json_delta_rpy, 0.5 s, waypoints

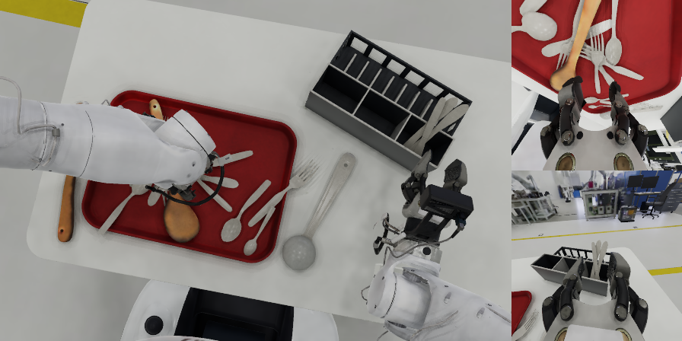R 447 -287 199, 100 -10 2, -10 -99 -4, 44. L 343 135 69, 0 0 -100, 84 -55 0, 45. Camera 227 -11 998, 16 4 -99, 22 -98 0

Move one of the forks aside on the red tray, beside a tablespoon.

{"right": {"rotation": {"roll": 0.0, "pitch": 0.0, "yaw": -0.1}}, "left": {"position": {"x": -1.2, "y": -1.3, "z": -44.7}, "rotation": {"roll": -0.2, "pitch": 0.2, "yaw": 0.0}, "grip": 0.19}}
